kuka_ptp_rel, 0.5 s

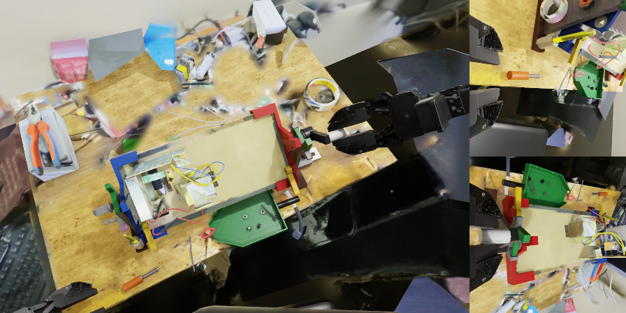R joints -77 -82 95 -99 -29 -25 47, 428 -246 209, 19 75 -64, 89 14 43, 20. L joints 96 82 41 -102 36 -32 -31, 227 306 55, 27 -76 -59, -94 -33 0, 31. Camera 157 24 823, 40 -9 -91, -21 -98 0

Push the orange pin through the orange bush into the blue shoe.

R: PTP_REL {A1 0.58, A2 -0.47, A3 0.43, A4 -0.19, A5 0.61, A6 -0.70, A7 -0.80}
R: GRIP(0.2)
L: GRIP(31.2)
